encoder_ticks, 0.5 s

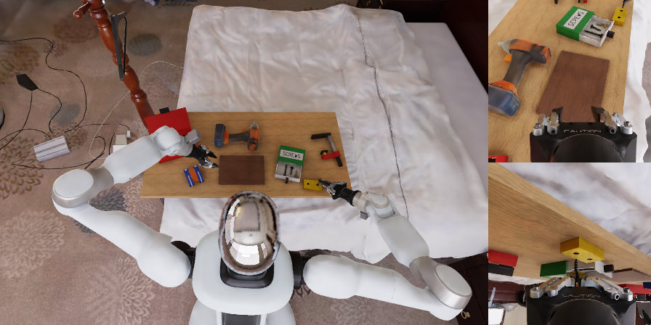R joints 61 -9 -118 103 -118 -3 33, 452 -320 193, 62 63 -47, -72 70 0, 5. L joints -68 -32 108 -103 -73 27 38, 489 155 265, 20 -54 -82, -94 -34 0, 50. Camera -168 6 1376, 51 2 -86, 5 -100 1
2745,1946,700,3223,706,2014,2419,5,1273,1689,3274,874,1221,2360,2475,50

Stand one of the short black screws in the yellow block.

2740,1966,677,3213,716,1986,2407,0,1273,1689,3274,874,1221,2360,2475,50
